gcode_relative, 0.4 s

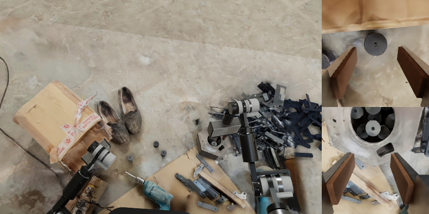R 563 -305 177, -10 -2 -100, 24 -97 0, 37. L 463 320 65, 14 14 -98, 74 -68 1, 42. Camera 79 -25 1445, 45 2 -89, 7 -100 1

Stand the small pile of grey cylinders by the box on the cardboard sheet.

T1 G91 G1 X0.0 Y0.0 Z0.0 A0.0 B0.0 C0.0 S37.0
T2 G91 G1 X4.6 Y4.0 Z-32.2 A0.0 B0.0 C0.0 S41.6
